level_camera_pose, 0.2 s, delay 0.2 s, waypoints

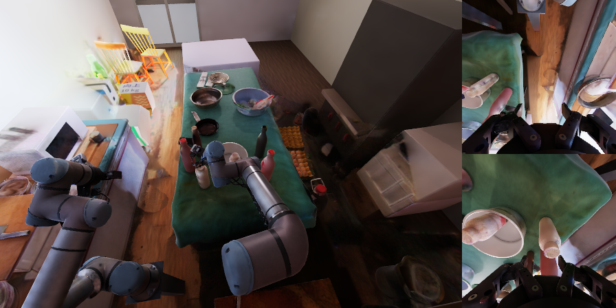R -150 855 620, -28 86 41, -82 0 -57, 72. L -546 711 427, -6 89 45, -99 1 -17, 88. Camera 1110, 0 78 62, 100 0 0
R463714405472586541418500443072 L363678357494589545401501483088

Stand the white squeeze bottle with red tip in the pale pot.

R457714401469587540421500439072
